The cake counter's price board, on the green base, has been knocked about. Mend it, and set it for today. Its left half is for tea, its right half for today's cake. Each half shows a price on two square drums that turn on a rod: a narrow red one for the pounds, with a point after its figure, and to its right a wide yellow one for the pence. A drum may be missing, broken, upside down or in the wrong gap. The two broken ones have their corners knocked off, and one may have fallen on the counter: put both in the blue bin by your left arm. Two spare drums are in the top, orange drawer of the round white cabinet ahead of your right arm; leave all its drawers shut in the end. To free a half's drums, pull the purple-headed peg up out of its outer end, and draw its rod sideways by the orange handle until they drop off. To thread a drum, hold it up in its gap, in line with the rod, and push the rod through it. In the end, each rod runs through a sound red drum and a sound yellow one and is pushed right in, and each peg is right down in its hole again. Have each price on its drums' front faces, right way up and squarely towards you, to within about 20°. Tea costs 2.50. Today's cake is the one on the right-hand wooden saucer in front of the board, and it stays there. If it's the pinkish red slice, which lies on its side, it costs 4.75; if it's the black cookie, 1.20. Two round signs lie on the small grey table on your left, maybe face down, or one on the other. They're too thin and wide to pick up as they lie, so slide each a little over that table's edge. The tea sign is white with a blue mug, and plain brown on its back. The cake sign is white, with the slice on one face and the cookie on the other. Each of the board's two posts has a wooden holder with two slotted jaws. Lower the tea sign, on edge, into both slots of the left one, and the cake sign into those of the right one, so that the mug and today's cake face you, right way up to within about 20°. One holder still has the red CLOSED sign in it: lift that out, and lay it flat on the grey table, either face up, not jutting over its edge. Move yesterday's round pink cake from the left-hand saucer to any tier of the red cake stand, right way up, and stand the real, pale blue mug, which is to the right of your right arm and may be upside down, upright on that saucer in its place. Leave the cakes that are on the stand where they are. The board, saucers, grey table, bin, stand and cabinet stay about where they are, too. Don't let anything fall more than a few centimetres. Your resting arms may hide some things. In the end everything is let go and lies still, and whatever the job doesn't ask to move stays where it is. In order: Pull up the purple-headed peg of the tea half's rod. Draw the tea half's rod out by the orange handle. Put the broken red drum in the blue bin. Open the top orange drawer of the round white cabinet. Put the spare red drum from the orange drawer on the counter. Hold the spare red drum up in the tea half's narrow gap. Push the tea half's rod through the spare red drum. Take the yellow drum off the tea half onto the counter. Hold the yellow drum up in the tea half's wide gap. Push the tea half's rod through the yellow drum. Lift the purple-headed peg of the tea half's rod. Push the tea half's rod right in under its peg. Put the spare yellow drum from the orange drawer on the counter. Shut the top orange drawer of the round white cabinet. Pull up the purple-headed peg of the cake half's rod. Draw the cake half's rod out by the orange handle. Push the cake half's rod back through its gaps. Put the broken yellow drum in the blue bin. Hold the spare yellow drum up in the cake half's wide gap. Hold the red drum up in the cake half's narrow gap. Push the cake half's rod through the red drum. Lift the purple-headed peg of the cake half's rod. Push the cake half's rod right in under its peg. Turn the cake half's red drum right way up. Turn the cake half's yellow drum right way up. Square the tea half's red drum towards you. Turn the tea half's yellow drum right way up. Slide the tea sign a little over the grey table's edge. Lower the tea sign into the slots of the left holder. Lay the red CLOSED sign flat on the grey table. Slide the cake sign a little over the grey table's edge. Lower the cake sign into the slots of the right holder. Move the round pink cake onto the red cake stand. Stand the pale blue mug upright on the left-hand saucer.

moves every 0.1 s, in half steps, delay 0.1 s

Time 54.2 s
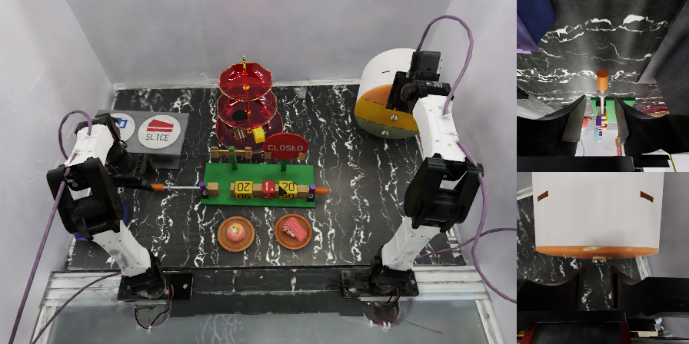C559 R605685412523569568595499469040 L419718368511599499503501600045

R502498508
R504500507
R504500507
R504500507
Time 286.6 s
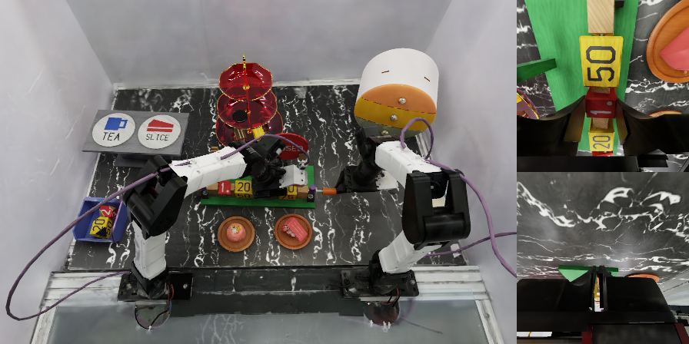C559 R562726363490599504496504400006 L508726364541591509497511401042

R490494493
R491494492
R491494492
R492494494
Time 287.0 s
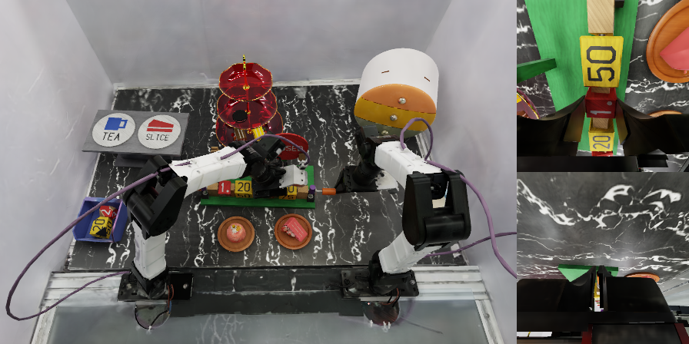C559 R561726363490599505497505400006 L508726364541591509497511401042

R496498493
R498502492
R500506494
R501504496
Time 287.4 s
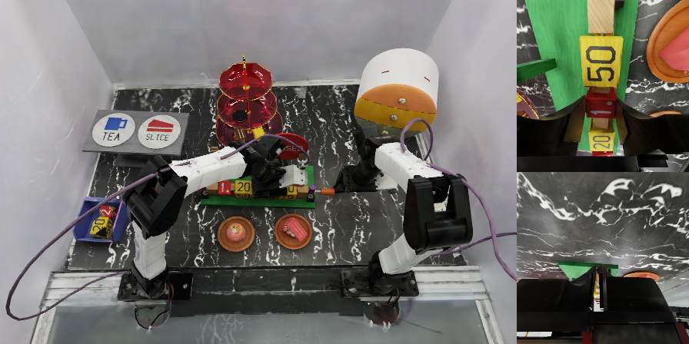C559 R561725362490599506496506400006 L508726364541591509497512401042

R499504496
hold
hold
R511504501 L499500498500500500519
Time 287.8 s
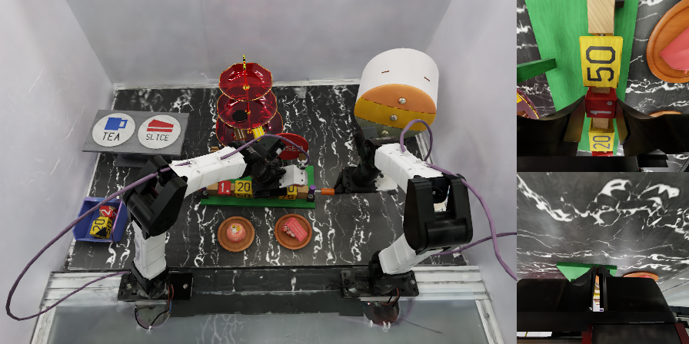C559 R561726361490599506497505400006 L508726364541591509497512401042

R520506498 L499500498500500500519
R520518498494500500500 L500478500503500495516
R518530499489500499500 L500456500508500491500
R513540502485500498500 L500424500514500483500
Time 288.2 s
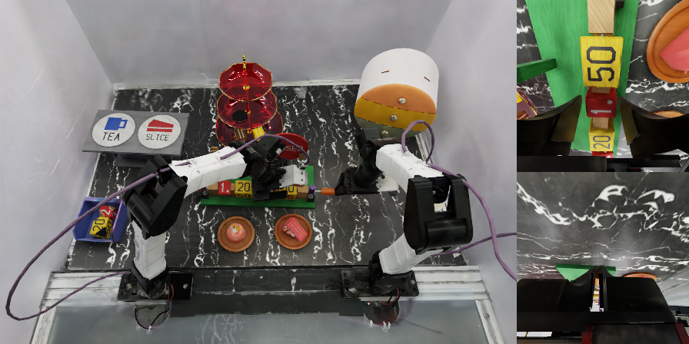C559 R562726361490599504496504400006 L508725364541590510497512401060

R511552501479500498500 L502400499519500480500
R510538505485500498500 L525388493508498464492
R508518512 L548392486494498450492
R507502519 L582426480479502442486
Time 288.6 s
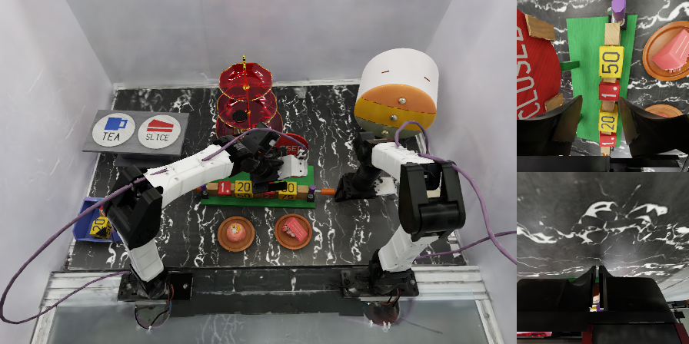C559 R563733358491599493497493400006 L511707364555581518500522402053

R506498521 L605450482473504435491
R506498521 L612480484471506437492
R506498521 L610504485472508439500
R506498519 L595550483473510450500
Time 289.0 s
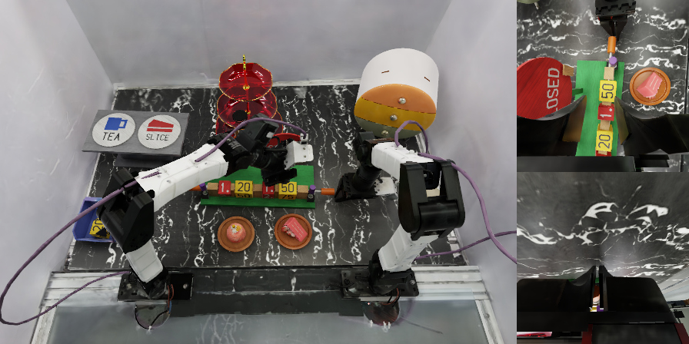C559 R563733359491599494497494400006 L526696363579561511504514401043

R506500513 L580586481472510460500
R504502505 L554598484478508475500
L536588487485506484500
L521558492493504490500
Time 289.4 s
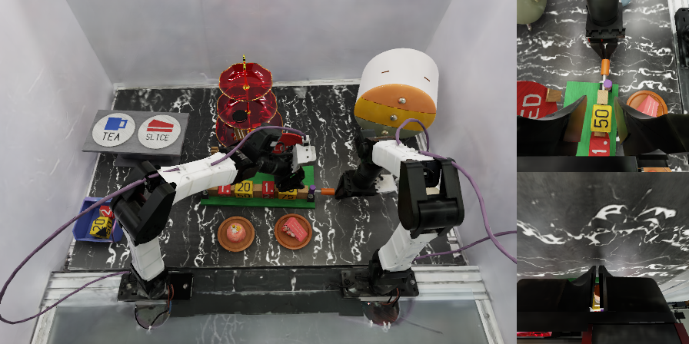C559 R563733361491599495497494400006 L534708361587550504502503400043

L512538492494504493500
L506530492495502497500
L501536489492502500500
L499540488490502503500
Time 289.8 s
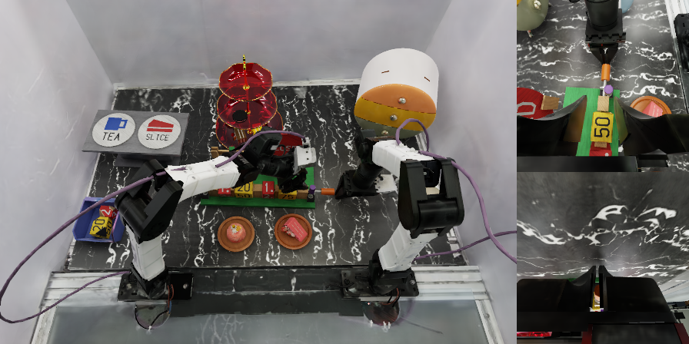C559 R563733361491599495497495400006 L536707362589545504502505400043

L496542487490502503500
L496542487491502505500
L497532490493502504500
L499514496
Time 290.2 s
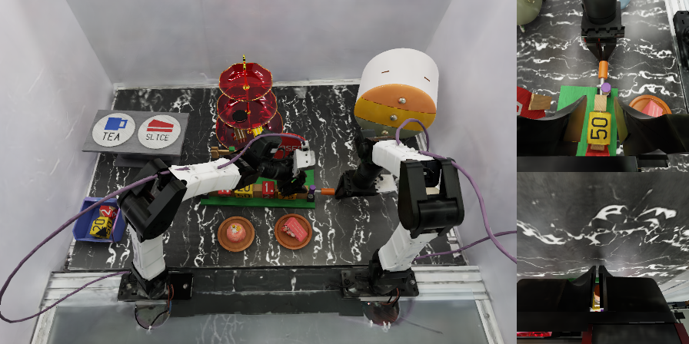C559 R563733361491599495497495400006 L535713361588547501501501400043

hold
L500494500
L500494500
hold
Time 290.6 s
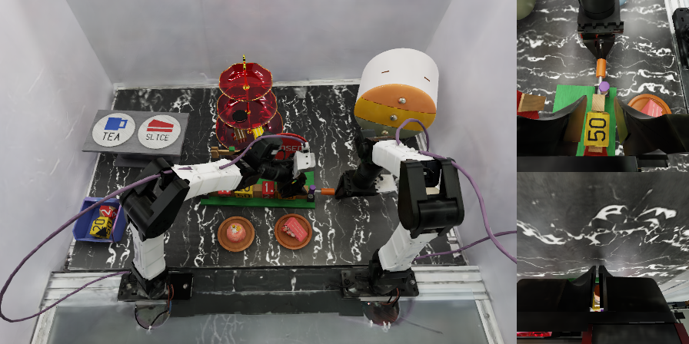C559 R563733361491599495497495400006 L536713360588547501501501400043

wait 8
L510504499500500500492
L518510497499502502492
L524514495499504502494
L521514500
L520514505
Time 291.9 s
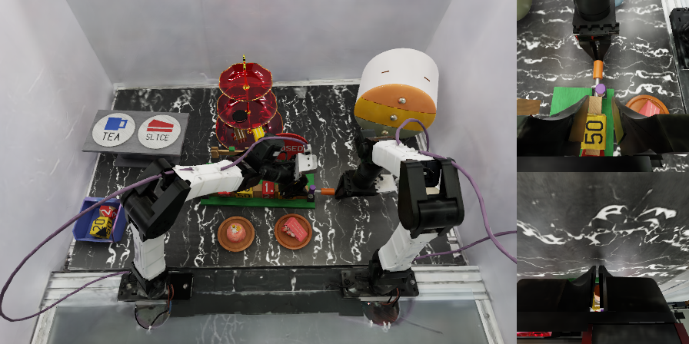C559 R563733361491599495497495400006 L537714358588547499499500400035

L521512508
L525510507500502500500
L527512507
L528512509501502502500
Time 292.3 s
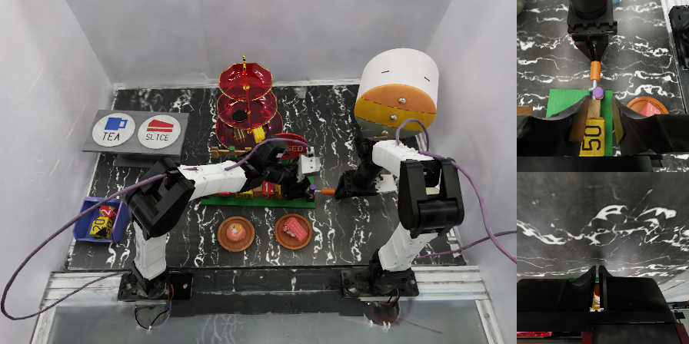C559 R563733361491599495497495400006 L539716358588548497497499400035

L521508508
L520502511
L512504511
L510504512
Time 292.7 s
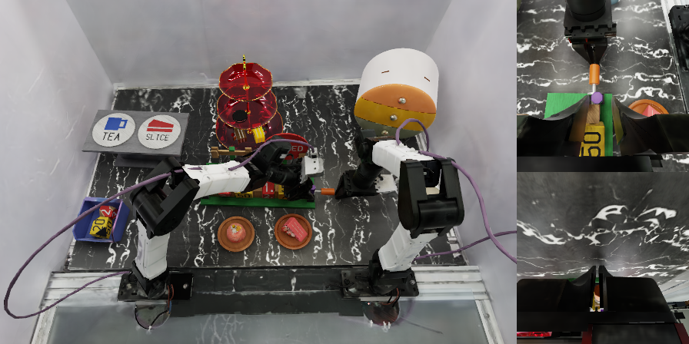C559 R563733361491599495497495400006 L540716358588548497496499400035

L510504512
L509504510
L507506508
L501508504
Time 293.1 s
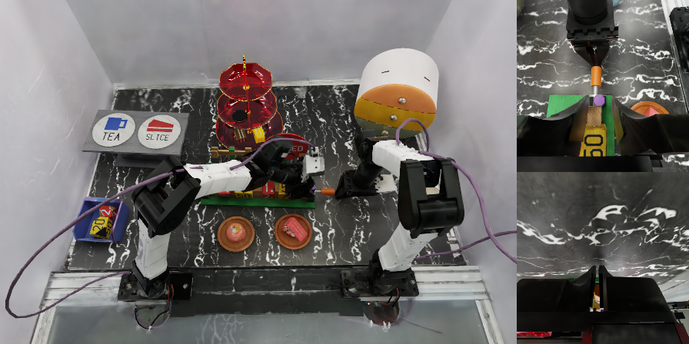C559 R563733361491599495497495400006 L541716359588548497496500400035

L501506502
hold
hold
hold
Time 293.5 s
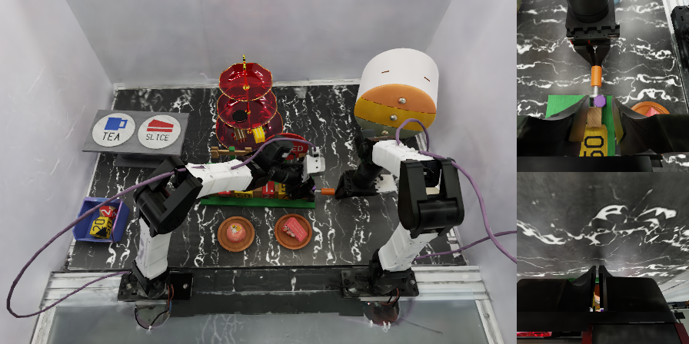C559 R563733361491599495497495400006 L542717359588548496496499400035

hold
L499500502500498500492
L499500502500500500492
L500500500500500500484
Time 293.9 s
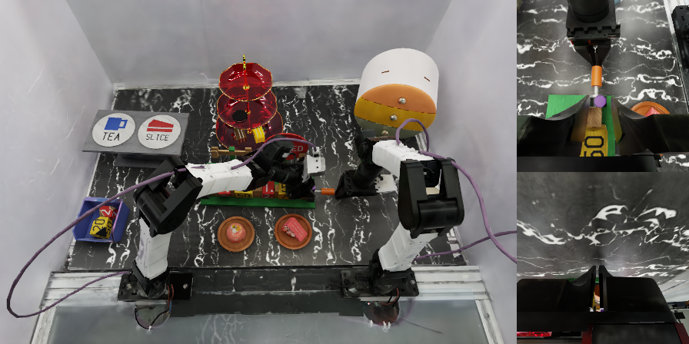C559 R563733361491599495497495400006 L542717359587548497497499400027

L500500500500500500484
L500500500500500500485
L500500500499500498489
L499500498499500498489
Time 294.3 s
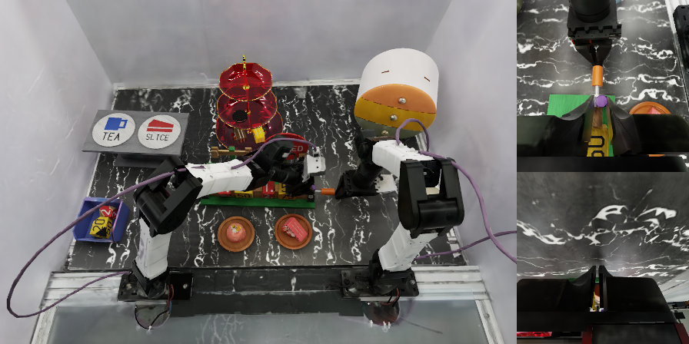C559 R563733361491599495497495400006 L542717359587549497497500400016

L499500498499500498493
L499500498499502498493
L499500498499500498493
hold
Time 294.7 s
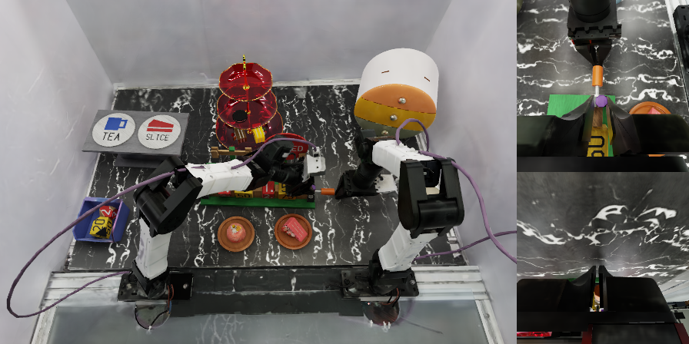C559 R563733361491599495497495400006 L542717359587549497497500400016

hold
hold
hold
hold
hold
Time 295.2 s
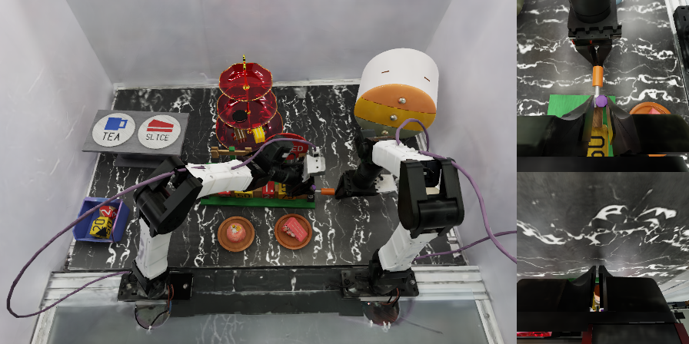C559 R563733361491599495497495400006 L542717359588548498497500400016

hold
hold
L498488499
L498476499501502498490
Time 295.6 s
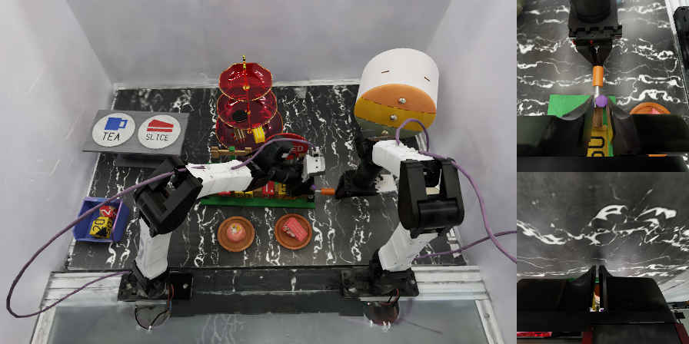C559 R563733361491599495497495400006 L542717359588548498498500400016

L496462495505502494490
L496448493506502492490
L495428489509504489490
L492408488513504486490
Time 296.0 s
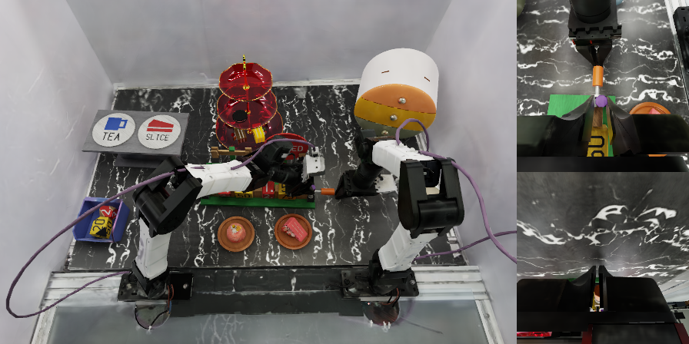C559 R563733361491599495497495400006 L541716359588547498498501400016

L494416487511504488490
L495436491508502491490
L496464495
L496482495
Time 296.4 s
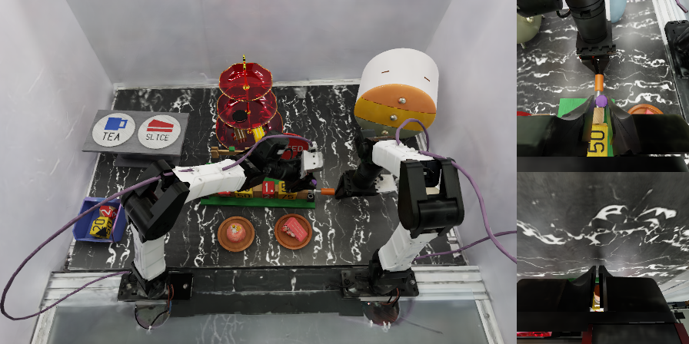C559 R563733361491599495497495400006 L541707358591542500497505400016

L496484495
L494484495
L496484495
L497484497
L498486499
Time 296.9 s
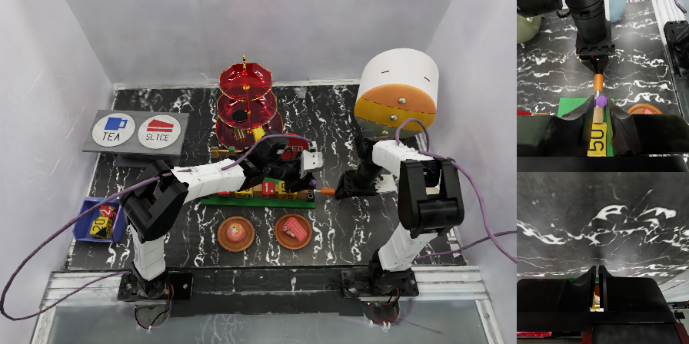C559 R563733361491599495497495400006 L541706358591542499497505400016

L500492500
hold
hold
hold
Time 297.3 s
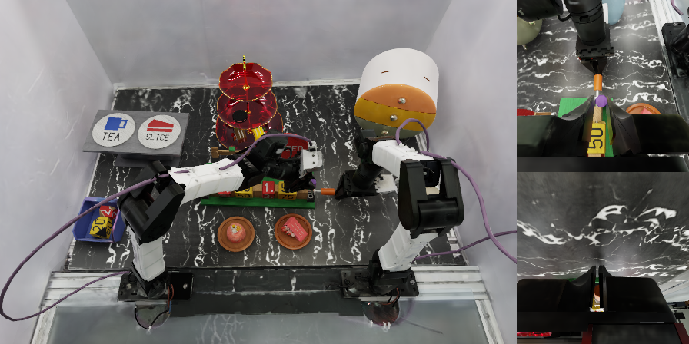C559 R563733361491599495497495400006 L541705358591542499497505400016

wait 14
R494498502502500501500
R490494501
R488492501
R486490502504502501500
R480486502506502500500
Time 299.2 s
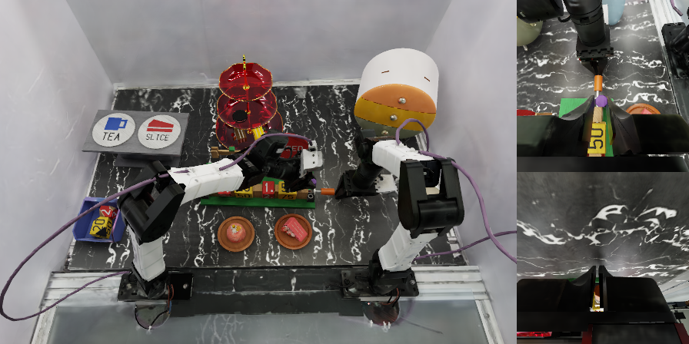C559 R563733361491599495496495400006 L541705358591542499497505400016

R480484502506502500500
R480482502508502500500
R483478505511502501500
R483476505511502501500
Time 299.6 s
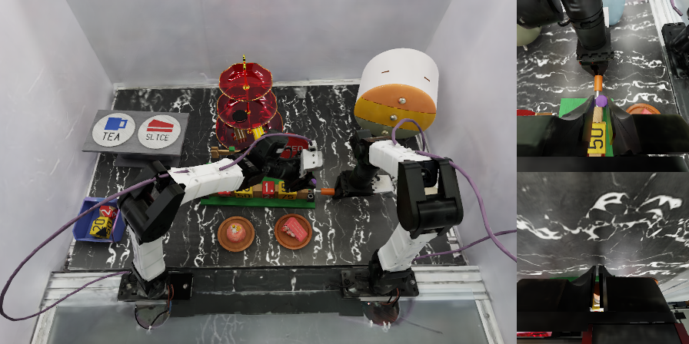C559 R561733361491599495496495400006 L541705358591542499497505400016

R482476503511502501500
R480478504509500502500
R480480502509500502500
R478478502509500504500
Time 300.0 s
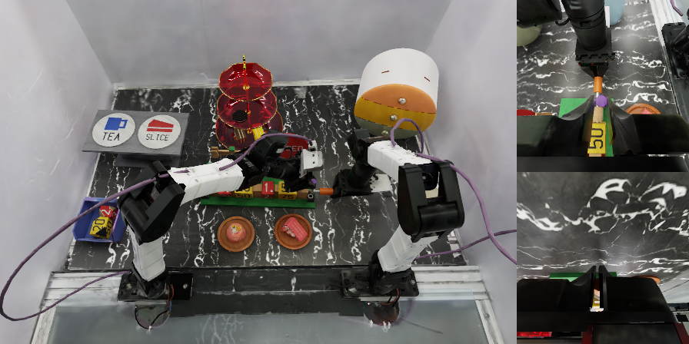C559 R559731361491600497496497400006 L541705358591542500497505400016

R478476502509500504500
R478476504511500503500
R476474505511500503500
R476474503509500504500
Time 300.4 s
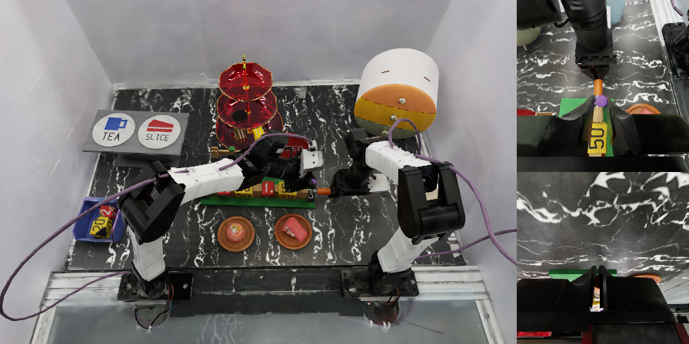C559 R557730361492600499496499400006 L541705358591542500497505400016

R476476505509500504500
R476474505510500505500
R474472505510500505500
R473470506512500507500
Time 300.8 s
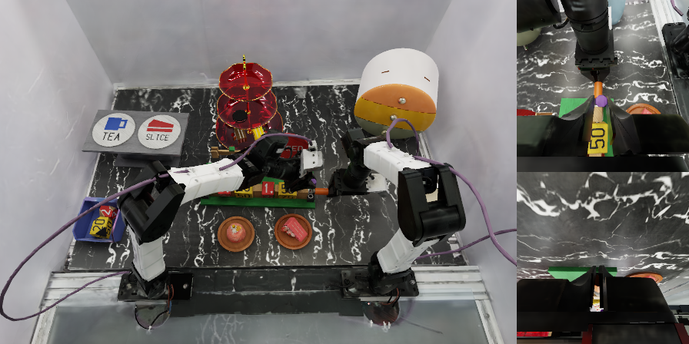C559 R556729361493600500495500400006 L541705358591542500497505400016

R473472506510498507500
R473472506511498509500
R472474504509498510500
R472474504507498510500
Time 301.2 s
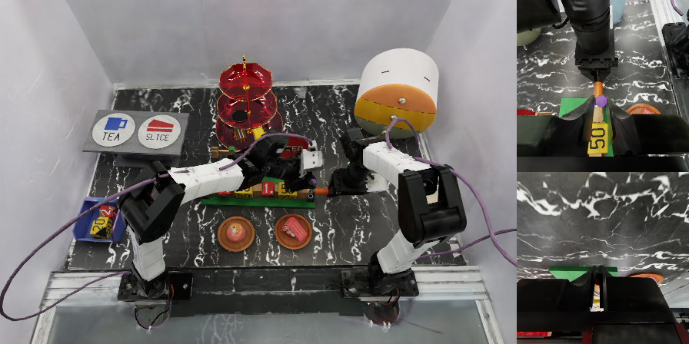C559 R556729361495600501495501400006 L541705358591542500497505400016

R472476504508498512500
R500500500500500500500
R500500500
hold
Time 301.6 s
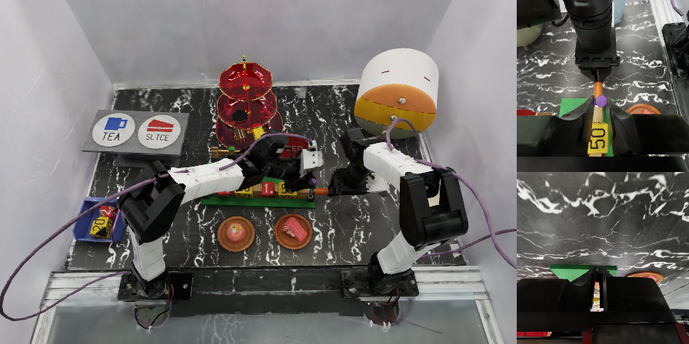C559 R556728361495600502494502400006 L541705358591542500497506400016

hold
R508506500
R519506501498498501500
R523514500496498501500
R523520500492496502500
R523522500492498500500
R522530498491498498500
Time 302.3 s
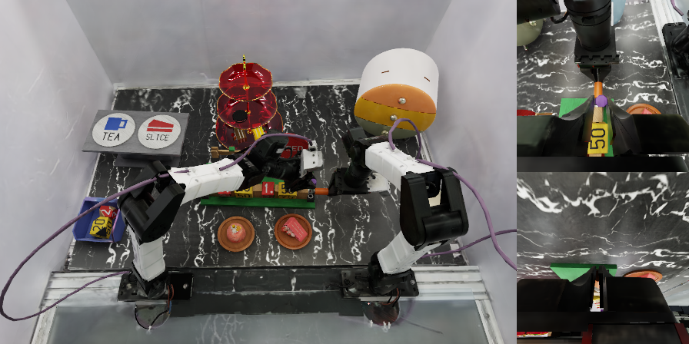C559 R556728361491600502495501400006 L541705358591542500497505400016

R522536498489498497500
R522538498488498495500
R524540497486500496500
R524536497488500495500
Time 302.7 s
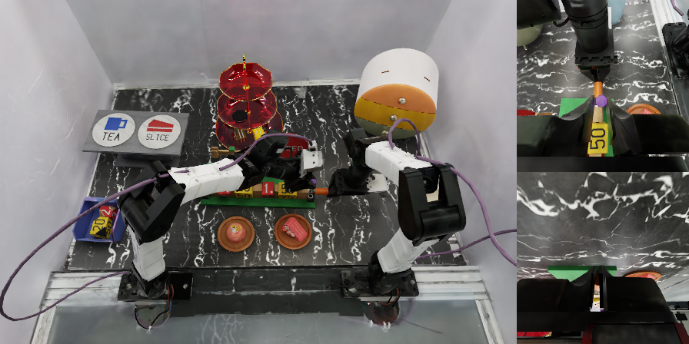C559 R556730361489599498496497400006 L541705358591542500497505400016

R525528499492500494500
R525522501494500493500
R525520501495500491500
R525520501495500491500
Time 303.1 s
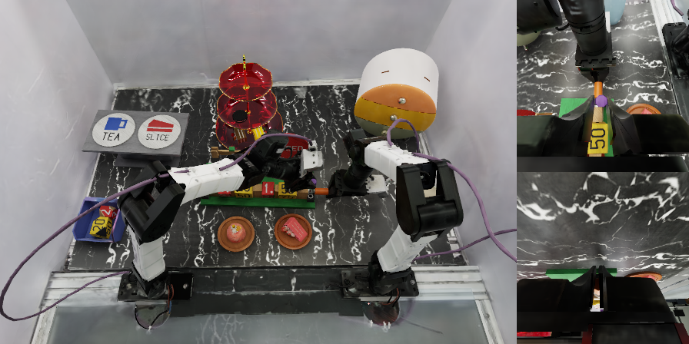C559 R556731361487599497496496400006 L541705358591542500497505400016

R527520499495500491500
R525518499495502491500
R519510501498500492500
R513506500500500494500
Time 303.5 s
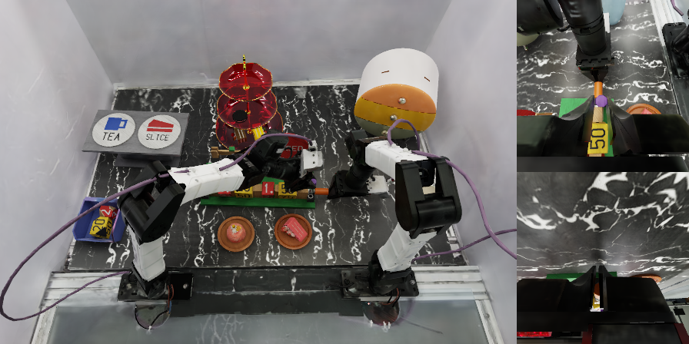C559 R558733361488599495496494400006 L541705358591542500497506400016

R508502500
R506502500
R504500499
hold
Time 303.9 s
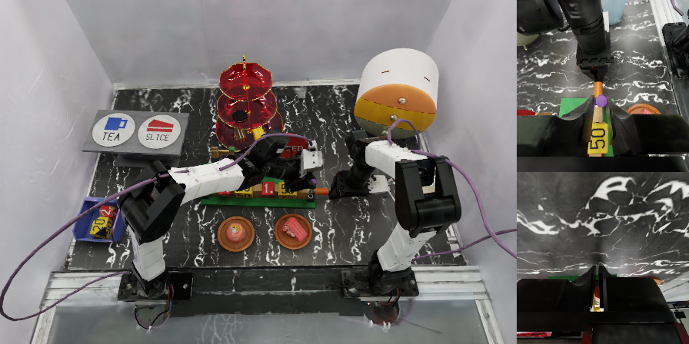C559 R559734361490599495496495400006 L541705358591542500497506400016

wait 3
R493496498
R489494497
R487492498
R483488499502502501500
R480484497504502501500
R481484499
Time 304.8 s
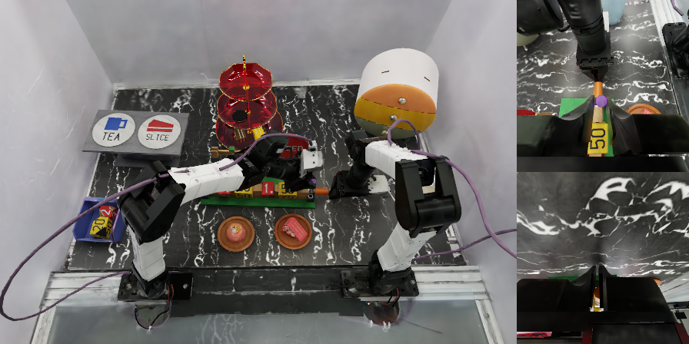C559 R558734361491599495496495400006 L541705358591542500497506400016

R481478499507502502500
R484476501509502502500
R484476501509502502500
R483476499509502502500
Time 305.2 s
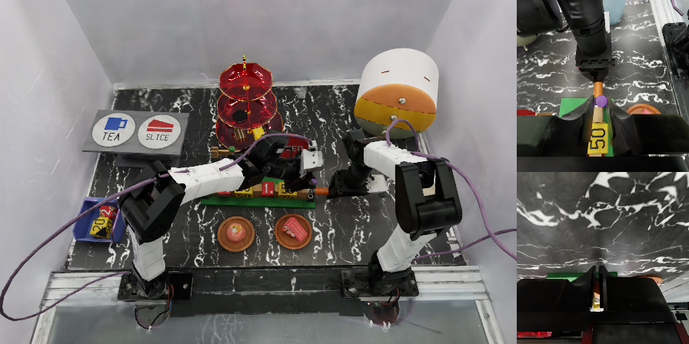C559 R557732361490600497496497400006 L541705358591542500497506400016

R482478497507502502500
R484482496507502502500
R482480495505502503500
R480480495506500505500
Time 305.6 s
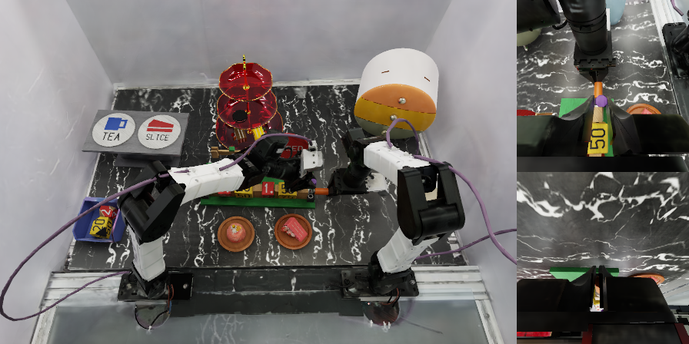C559 R556730362492600501496501400006 L541705358591542500497506400016

R477480494506500505500
R475476493506500507500
R471474494507500508500
R471474494507500510500
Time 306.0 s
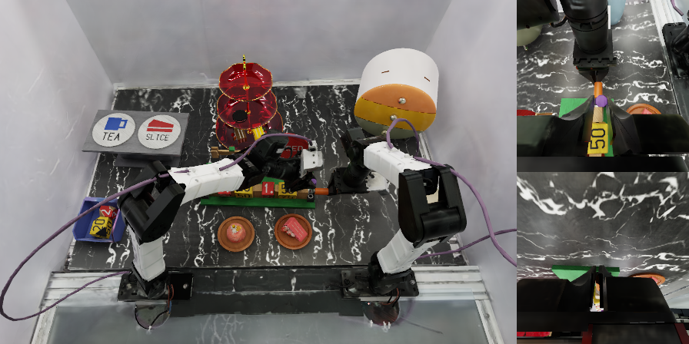C559 R556728362494600504496503400006 L541705358591542500497506400016

R471478492505500511500
R471484492503500512500
R470486490501498512500
R470488490501498512500
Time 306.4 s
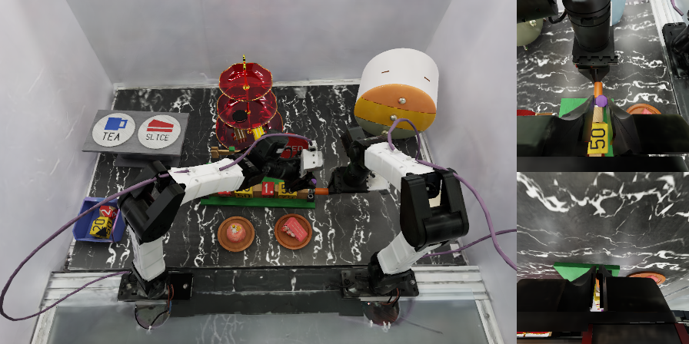C559 R556727362495600505495505400006 L541705358591542500497506400016

R470488490501498512500
R500500500500500500500
R500500500
hold
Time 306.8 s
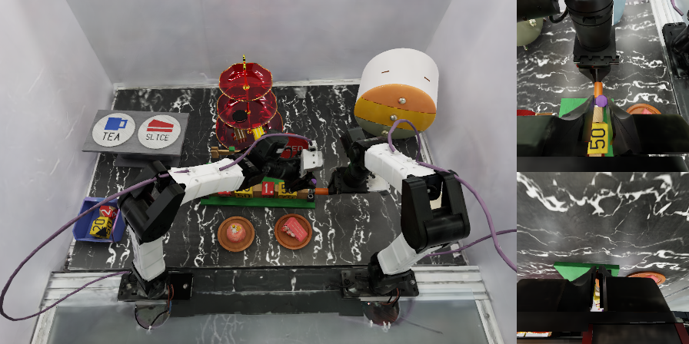C559 R556727362495600506494506400006 L541705358591542500497506400016

hold
R508502498
R517504495
R519514494494498502500
R519522493490496503500
R519524493489496499500
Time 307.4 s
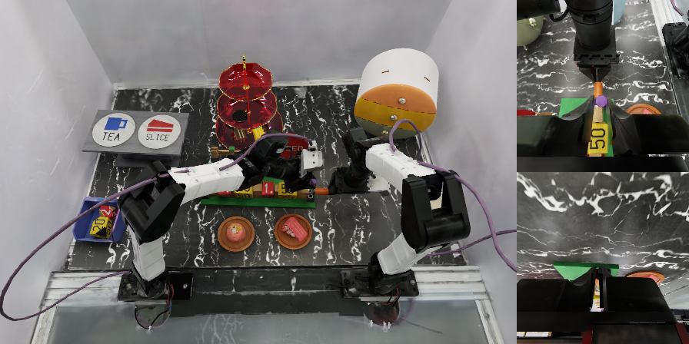C559 R556727362492600505495505400006 L541705358591542500497506400016

R519530493487498498500
R517534493485498498500
R517534495485500498500
R516532497485500498500
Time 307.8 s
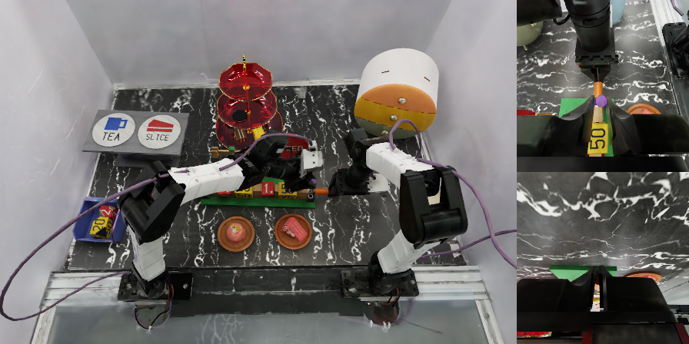C559 R557730361490600499496499400006 L541705358591542500497506400016

R515526502489500499500
R514518504493500498500
R515512508
R515508508
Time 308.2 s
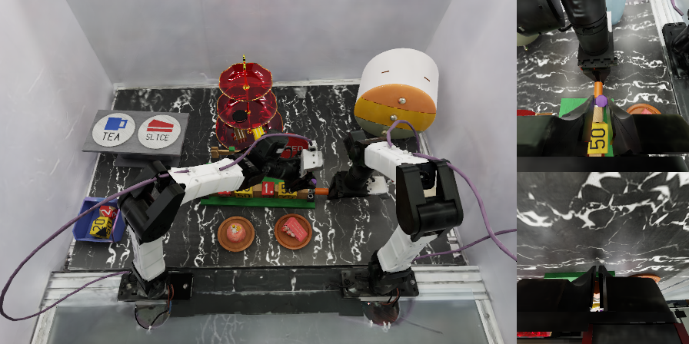C559 R557732360489599496496495400006 L541705358591542500497506400016

R515508508
R515508508
R515508508
R515506508
R510502507
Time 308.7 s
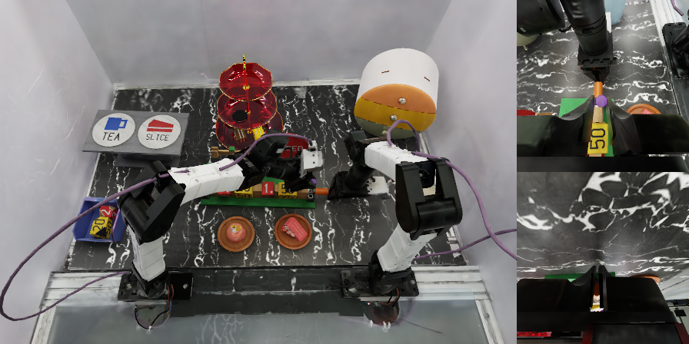C559 R557733360489599494496494400006 L541705358591542500497506400016

R507500504
R505500503
R504502501
hold
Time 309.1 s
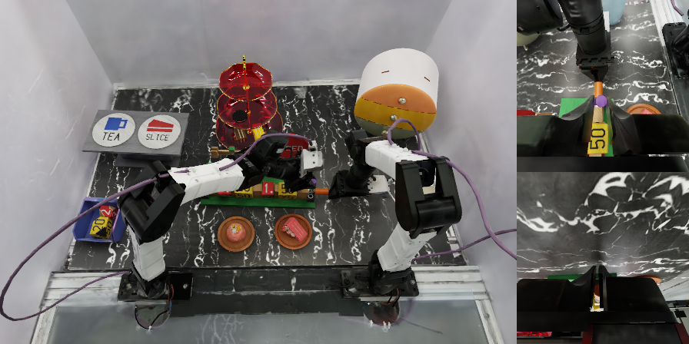C559 R558733361490599495496495400006 L541705358591542500497506400016

hold
R496496499
R491492498502500501500
R487490500
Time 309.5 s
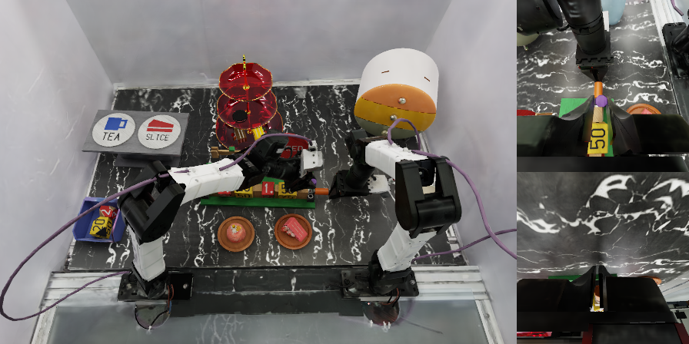C559 R558733361490599495496495400006 L541705358591542500497506400016

R484488496504500501500
R483482499506500500500
R481480499507500502500
R481476499509502502500
R482472501511502503500
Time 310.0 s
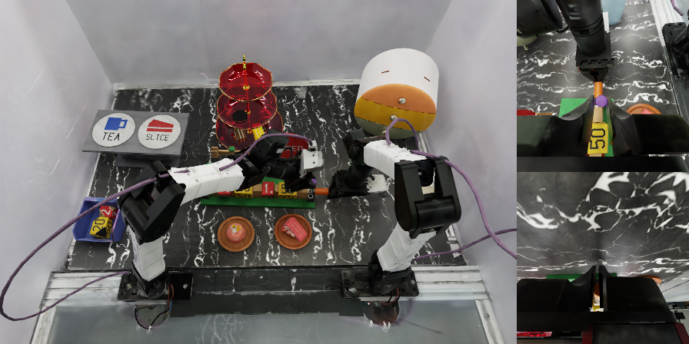C559 R557733361491599496497495400006 L541705358591542500497506400016

R482472501511502503500
R483472499511502503500
R483474499509502504500
R482476497509502504500
